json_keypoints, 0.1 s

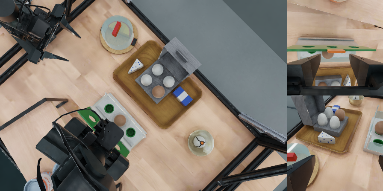R -78 -257 162, -32 82 -47, 93 36 0, 79. L 52 17 193, 3 -18 -98, 7 -98 19, 53. Camera -113 39 732, -4 -5 -100, -73 69 0
{"right": {"points": [-39.2, -355.8, 218.3, -123.8, -274.7, 162.3, -31.5, -238.8, 162.4]}, "left": {"points": [47.8, 39.6, 310.9, 54.4, -18.5, 199.8, 49.4, 53.3, 186.2]}}

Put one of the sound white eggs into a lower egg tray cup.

{"right": {"points": [-39.2, -355.8, 218.3, -124.2, -274.9, 162.4, -31.1, -238.7, 162.4]}, "left": {"points": [32.7, 45.1, 327.0, 48.0, -12.9, 216.7, 28.1, 56.4, 202.1]}}
